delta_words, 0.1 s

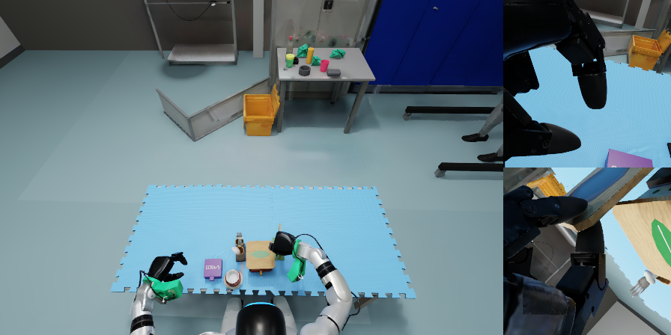R 93 1022 416, 1 87 49, -100 -1 4, 6, tips -1 77 131, -1 91 130, -43 38 56. L -295 969 305, 42 88 22, -26 35 -90, 27, tips 10 -69 133, 9 -100 133, -38 -38 67. Camera 1182, -2 77 64, 100 3 0

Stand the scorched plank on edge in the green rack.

R left 1 down 7 tipaway 0 close 6i500500500m500500500 L right 0 tipaway 0 open 6t500499500
